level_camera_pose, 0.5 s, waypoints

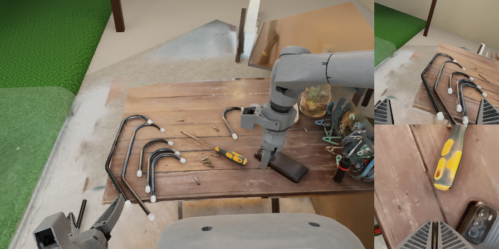R 220 731 646, -4 100 4, 33 -3 94, 4. L -232 621 421, -4 39 92, 94 -30 16, 119. Camera 769, -2 65 76, 100 3 0
R555683412496600504533497594004 L442655355496539592594470516119

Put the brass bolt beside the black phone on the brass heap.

R530677417492599513533491594001
